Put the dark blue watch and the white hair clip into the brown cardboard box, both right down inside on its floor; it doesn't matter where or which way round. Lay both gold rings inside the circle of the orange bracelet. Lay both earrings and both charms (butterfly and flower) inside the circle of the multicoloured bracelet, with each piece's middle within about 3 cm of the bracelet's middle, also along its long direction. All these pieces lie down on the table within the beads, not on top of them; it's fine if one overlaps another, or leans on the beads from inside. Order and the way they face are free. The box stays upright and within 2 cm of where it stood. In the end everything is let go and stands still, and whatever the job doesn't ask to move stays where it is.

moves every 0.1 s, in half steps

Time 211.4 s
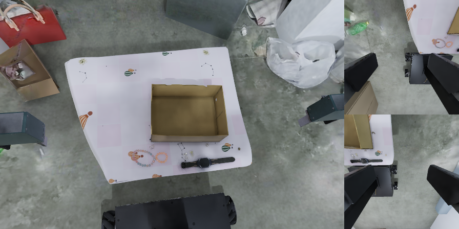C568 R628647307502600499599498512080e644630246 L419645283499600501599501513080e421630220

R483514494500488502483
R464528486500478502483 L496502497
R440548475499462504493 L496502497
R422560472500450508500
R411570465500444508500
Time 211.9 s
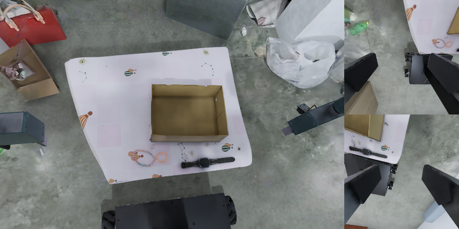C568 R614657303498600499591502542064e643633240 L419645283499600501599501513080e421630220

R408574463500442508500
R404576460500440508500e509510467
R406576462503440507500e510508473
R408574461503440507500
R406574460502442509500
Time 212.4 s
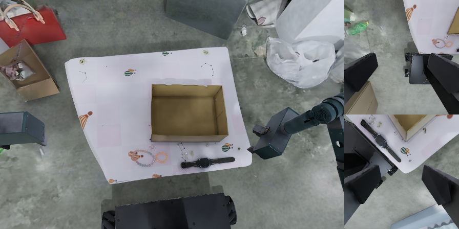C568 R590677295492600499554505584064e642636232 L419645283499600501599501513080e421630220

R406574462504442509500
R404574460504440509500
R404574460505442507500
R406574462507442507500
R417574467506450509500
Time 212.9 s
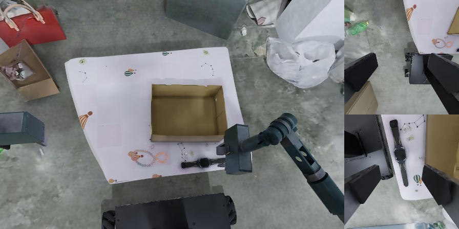C568 R565698285485599498502503600064e638637229 L419645283499600501599501513080e421630220

R431576469505458507500
R461562480504476503500
R486548489500492502500
R497524495
R501506496
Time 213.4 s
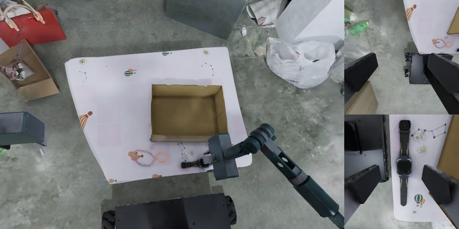C568 R558711283484599497486501599064e634637229 L419645283499600501599501513080e421630220

hold
hold
hold
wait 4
R497520504501502506500
R493538505499502514500
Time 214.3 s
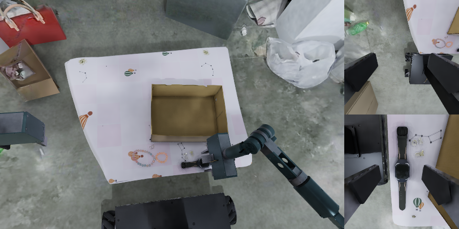C568 R556712283479598498487499599064e635637228 L419645283499600501599501513080e421630220

R496552501496500518500
R495558503496500518500
R500548502498502510500
R502536498
R500518498
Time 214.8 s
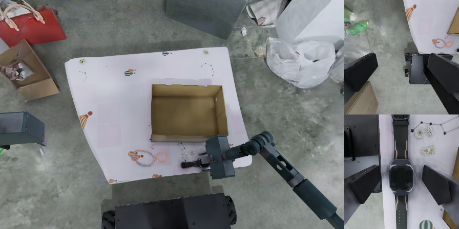C568 R556724284470595496487500599064e636638225 L419645283499600501599501513080e421630220

R500504498
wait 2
R500502502
R500504502
R500504502498498500500
R500504500
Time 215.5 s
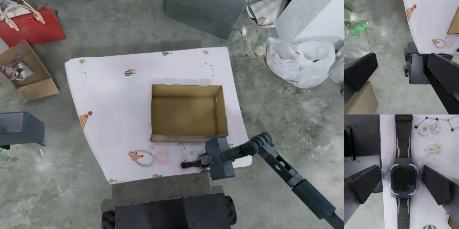C568 R556726283470595495487501599064e635638226 L419645283499600501599501513080e421630220

R500504502
R500506500
R500504500
hold
R500504500
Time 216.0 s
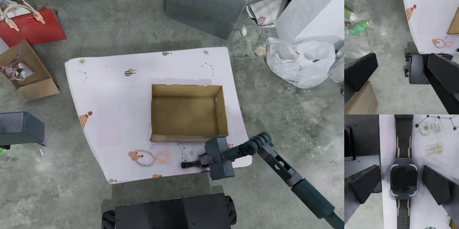C568 R556726283470595495487501599064e635638226 L419645283499600501599501513080e421630220

R500506500
R500506500
R500500500
hold
hold
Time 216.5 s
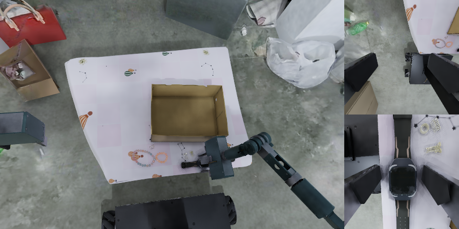C568 R556726283470595495487501599062e634638226 L419645283499600501599501513080e421630220

hold
R500500500500500500460
R500498500500502500460
R500498500500500500460
R500500500500500500460
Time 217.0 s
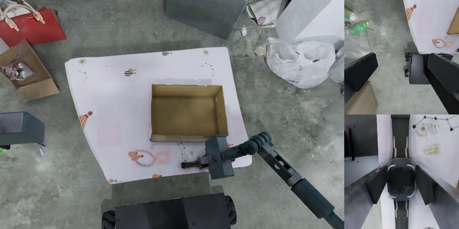C568 R556726284469595495487501599041e635638226 L419645283499600501599501513080e421630220

R500500500500500500460
R500500500500500500460
R500476500
R500454500
R500420502502512500490
R500396502502522500490
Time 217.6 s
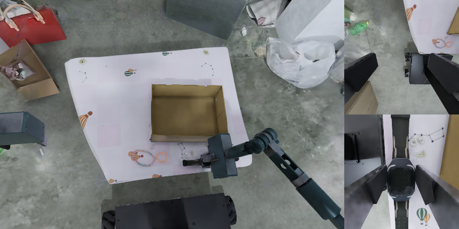C568 R555713284469595498493500600041e637638225 L419645283499600501599501513080e421630220

R499382504502524500490
R501378506502526500490
R492384531504532503490
R483394554504536503490
R474434587502536502490
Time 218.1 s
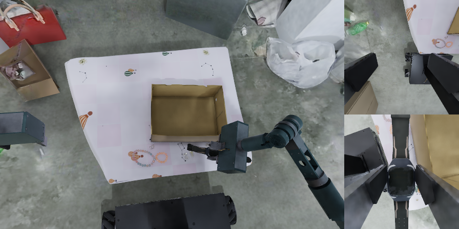C568 R554686291470595507522500598041e634637228 L419645283499600501599501513080e421630220

R464466615503532505490
R465486621501530504490
R465494621501530504490
R463498621501530504490
R463500621501528506490
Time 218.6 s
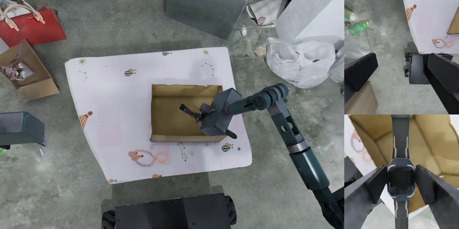C568 R545684323470594517549500587041e617630242 L419645283499600501599501513080e421630220

R469534602501522506490
R475570581501518504490
R488602538500510502490
R495618503
R501616496
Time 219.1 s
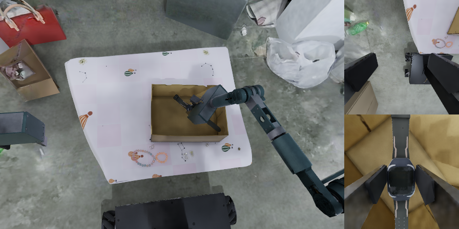C568 R542707337470593521558500581041e608623250 L419645283499600501599501513080e421630220

R501610496
R500580498
R499552496
R498522500
R498506500
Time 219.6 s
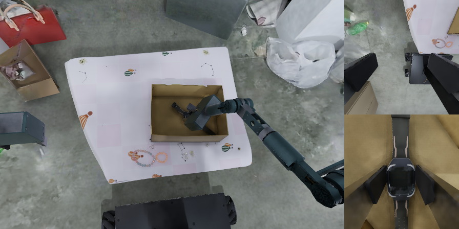C568 R541722336470593521558501581041e604618255 L419645283499600501599501513080e421630220

R500500502
hold
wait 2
R500500500500500500516
R500502500500500500516
R500502500500500500511
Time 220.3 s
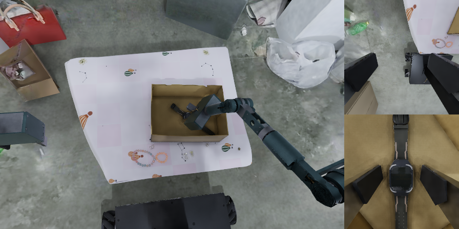C568 R541722336470593521558501581058e603617255 L419645283499600501599501513080e421630220

hold
hold
hold
R500476500498502500500
R500454500498506500500
R500422502498508500500
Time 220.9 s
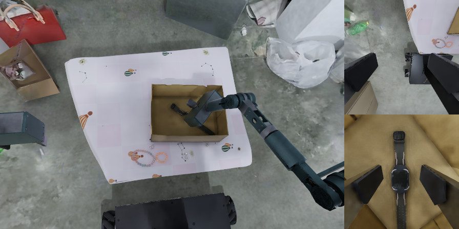C568 R541714337470593521560502580057e605620252 L419645283499600501599501513080e421630220

R500398498494510499500
R500390482491520496500
R497392463489528496500
R494436421483540494471e503524464
R488472389479550494471e498528451
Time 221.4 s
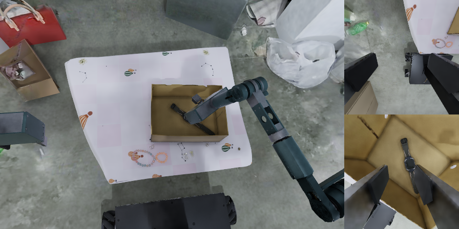C568 R541691325479597515581508559035e606625245 L419645283499600501599501513080e421630220

R489496373478550489489
R485500374480550490500
R483514374482552490500
R485524376484552489500e487518442
R489564406486542489500e499512467
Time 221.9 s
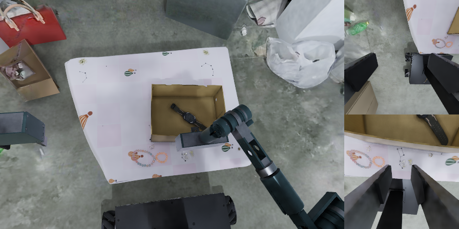C568 R537695293494600505599505513029e601630229 L419645283499600501599501513080e421630220

R496600442490534490500
R501612467493524493500
R497608487496514497500
R501582496496508497500e502490531
R501554496496506497500e507490536
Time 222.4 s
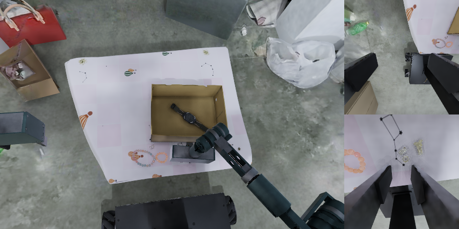C568 R537720286500600500600500495029e599630229 L419645283499600501599501513080e421630220

R505524503
R502506500
hold
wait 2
R505516503
R509530504
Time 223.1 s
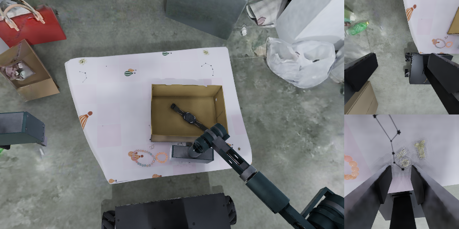C568 R538724287500600500600500494029e599629232 L419645283499600501599501513080e421630220

R508524502
R502516500
R500508500e509498514
Re512500513
R503500505
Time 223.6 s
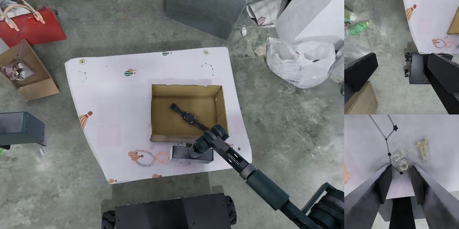C568 R538727287500600499600500495029e600628234 L419645283499600501599501513080e421630220

hold
hold
R498500498
R498502498
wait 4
R500500500500500500472
R500500500500500500472
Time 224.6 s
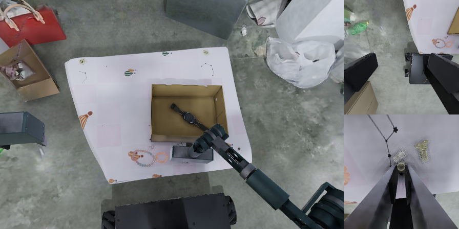C568 R538727287500600500600500495010e600628234 L419645283499600501599501513080e421630220

R500500500500500500491
R500500500500500500491
R500498500502500500491
hold
hold
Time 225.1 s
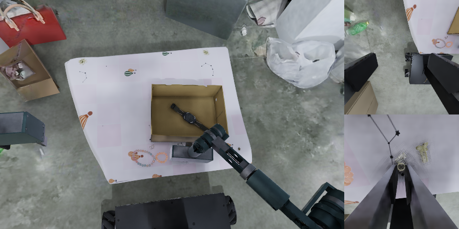C568 R538727287500600501600500495010e600628234 L419645283499600501599501513080e421630220

hold
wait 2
R500482500500502502491
R500462500501504504491
R465456501505510507491
R433456498506516511491
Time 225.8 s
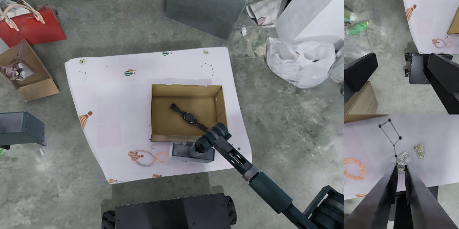C568 R534720287497600502599504489010e600629232 L419645283499600501599501513080e421630220

R403466496507518516491e468484506
R391480496507520516491e457474512
R402496498507518514491
R411510498505518515491
R450524496502512511491
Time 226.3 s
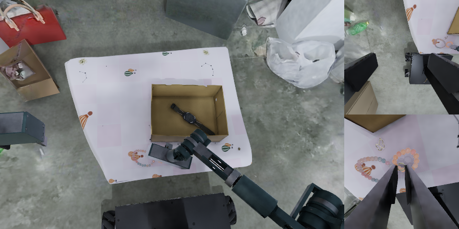C568 R510719286484598510594519473010e590624233 L419645283499600501599501513080e421630220

R486532497501506504491
R498520500e505496515
R500506498e509498514
R501498504
hold
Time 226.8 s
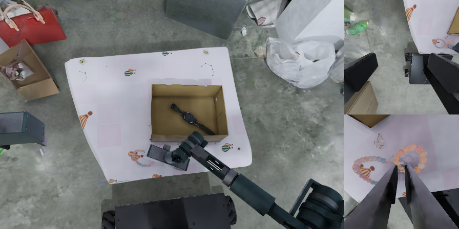C568 R509722286483598511594520471010e589622235 L419645283499600501599501513080e421630220

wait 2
R503506505
R505510507
R505508505500500500514
R502502502500500500507
hold
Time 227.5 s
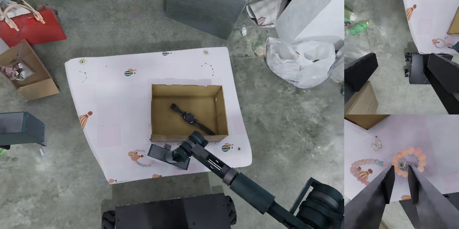C568 R509723287483598511594520471019e589622235 L419645283499600501599501513080e421630220

Re508500510
Re508500510
hold
hold
hold
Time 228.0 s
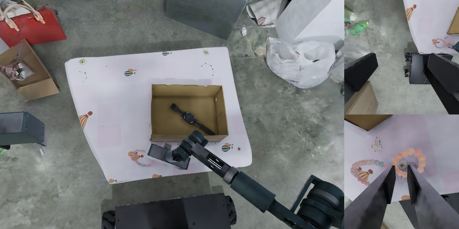C568 R510723287483598511594520471017e590622236 L419645283499600501599501513080e421630220

hold
R512484500498504498500
R526468501495508493500
R564468507494510489510
R596474510493512484510
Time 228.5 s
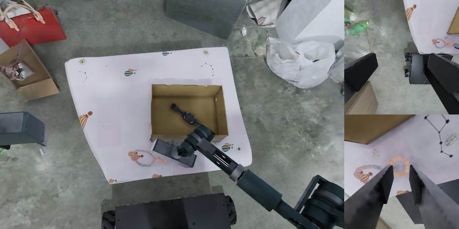C568 R519717289490599508593513465025e595624237 L419645283499600501599501513080e421630220

R608494510491514482500e562522515
R604508509491516484500e555514520
R565526511496510489500
R522542504497504493500
R502524498
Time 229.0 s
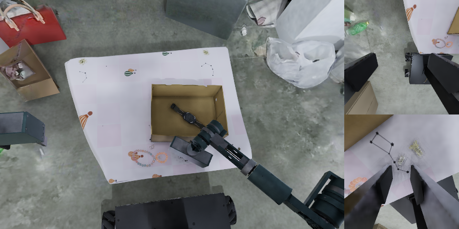C568 R536723289501600503590500456027e602626239 L419645283499600501599501513080e421630220

hold
hold
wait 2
R503514505
R506528509
R505524505
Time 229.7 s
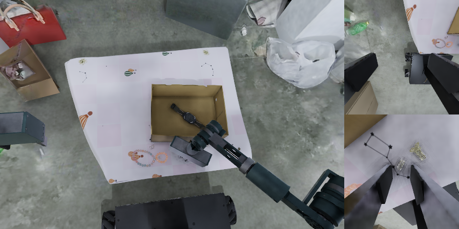C568 R537726290501600502590500456027e601625240 L419645283499600501599501513080e421630220

R502514502
R500506500
hold
hold
hold
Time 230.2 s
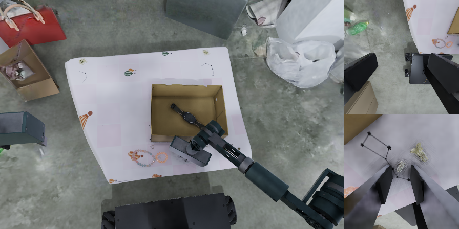C568 R537727291501600502590500456027e600625241 L419645283499600501599501513080e421630220

R500500500502500498473
R500500500502500498473
R500500500500500500493
R500500500500500500493
R500500500500500500493
hold
R500476498
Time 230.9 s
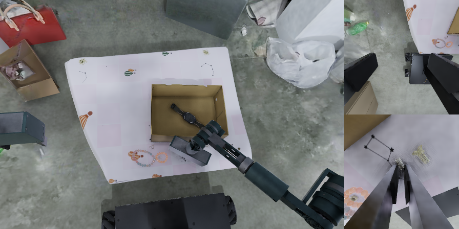C568 R537726291502600503590500456008e601625241 L419645283499600501599501513080e421630220

R501454496
R497420493
R500396490
R501384496
R504380501502496500493
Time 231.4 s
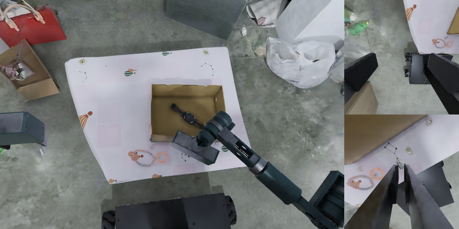C568 R537701289502600503590500456008e607627241 L419645283499600501599501513080e421630220

R512396539505474503493
R521414576509454506493e542476564
R535454605512446502493e549468571
R540484621514438503493
R544496625514438501493
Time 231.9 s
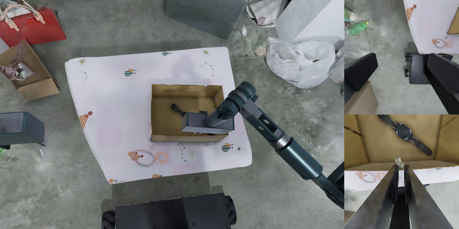C568 R544687312495599511600505503008e617621254 L419645283499600501599501513080e421630220

R544498625515438499493
R542500625516436499493
R542500623517438497493
R537524606519434496493
R530546592524428495493
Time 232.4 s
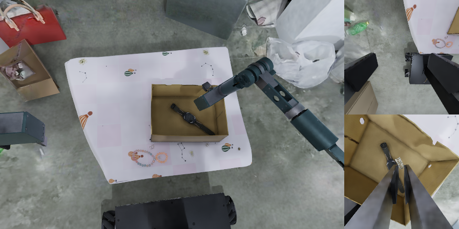C568 R552690343485596522578498563007e622612266 L419645283499600501599501513080e421630220

R522584552524428493493
R511612517524428491493
R507618497523434488493e479524475
R501612494521442488494e464516478
R497584493516458493494
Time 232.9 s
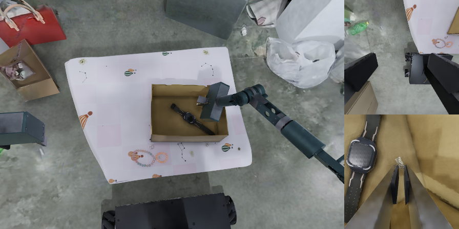C568 R555718348478592532527475593007e619614263 L419645283499600501599501513080e421630220

R499556494511472496494
R500526498505488497494
R498508498
hold
hold
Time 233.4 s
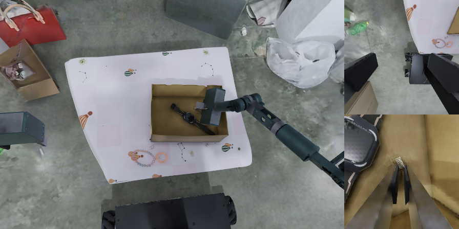C568 R555723347476592532518471594007e615614262 L419645283499600501599501513080e421630220

hold
hold
R500500500500500500517
R500502500500500500517
R500500500500500500507
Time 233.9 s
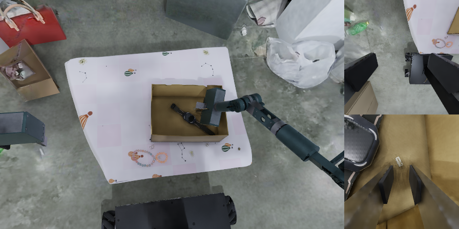C568 R555723346476592532518472594023e615614262 L419645283499600501599501513080e421630220

hold
hold
hold
hold
R500480500501486494500
R500458500502472488500
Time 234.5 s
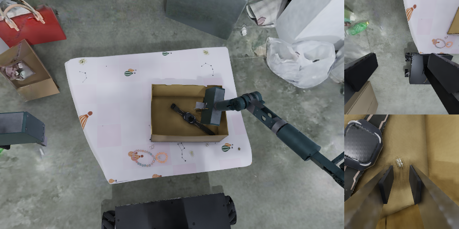C568 R554720346477592531511471595023e617613263 L419645283499600501599501513080e421630220

R504426503502456480500
R504406503503442474500
R500394502504432472500
R500396492502428472500
R494420462501428476500
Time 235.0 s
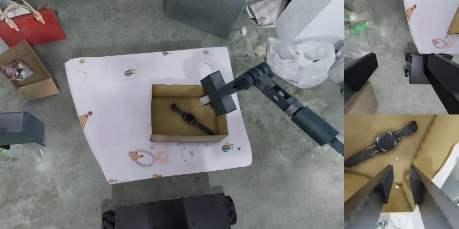C568 R554696344484597520449474582023e624608269 L419645283499600501599501513080e421630220

R489448434499428475500
R481476404497426477508
R478492387496426481508e511518486
R478498381493428482500e506522483
R476502379491430484500
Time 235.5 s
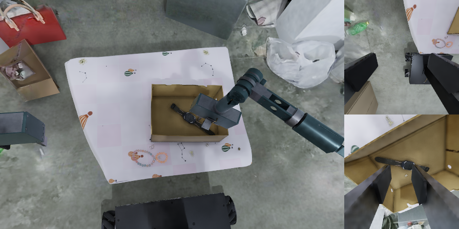C568 R549691318493599508405491531031e627609269 L419645283499600501599501513080e421630220

R475516383492430488500
R476530387492430488500
R484570417492452490500
R488600449495470495500
R498608471496486497500
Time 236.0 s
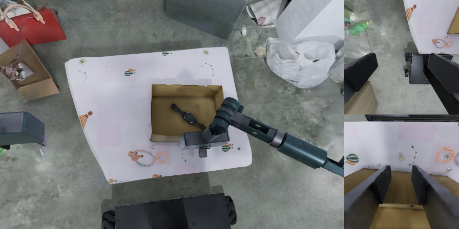C568 R545707296500600501401500486031e622613264 L419645283499600501599501513080e421630220

R500604488
R499578496
R499554494
R499526496e487510485
R500506498
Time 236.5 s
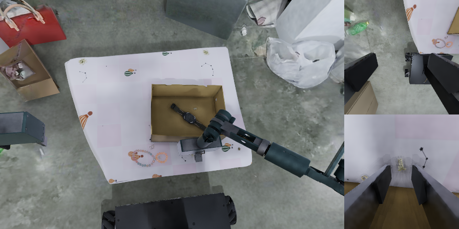C568 R545722296500600500401500485031e615617259 L419645283499600501599501513080e421630220

hold
hold
hold
R503514495
R505528487
R504524489
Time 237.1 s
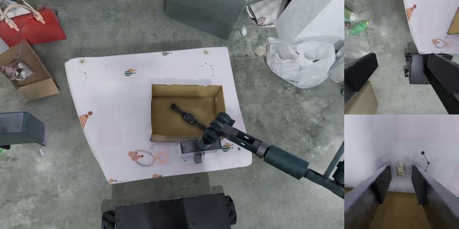C568 R545725294500600500401500485031e615618258 L419645283499600501599501513080e421630220

R501516496
R498508500
hold
hold
hold
hold
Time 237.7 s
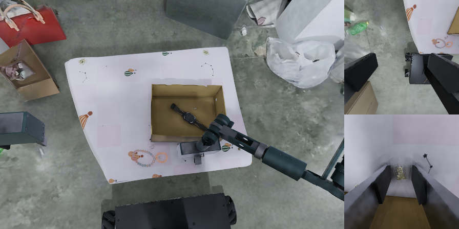C568 R545727294500600500401500485031e614618257 L419645283499600501599501513080e421630220

R500500500500500500469
R500500500500500500469
R500500500500500500486
R500500500500500500486
R500500500500500500486
R500500500
R496476499503502507490
R492450500508504512490
